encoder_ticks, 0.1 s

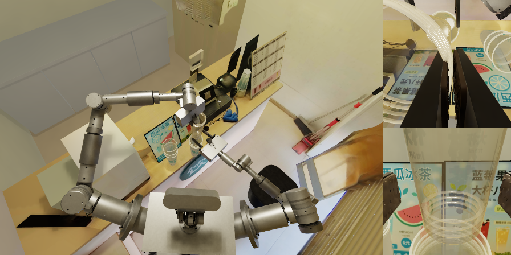R joints 110 -81 -120 -98 32 3 3, 464 -34 303, 66 75 0, 75 -66 -1, 78. L joints -24 73 -13 -78 -110 84 55, 452 13 461, 8 -7 -99, -68 72 -10, 3. Camera -117 7 1362, 51 1 -86, 5 -100 2
3301,1125,685,931,2416,2078,2086,78,1774,2878,1904,1157,791,3005,2672,3

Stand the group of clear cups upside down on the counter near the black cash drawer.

3309,1117,687,939,2414,2080,2085,78,1774,2878,1904,1157,791,3005,2672,1
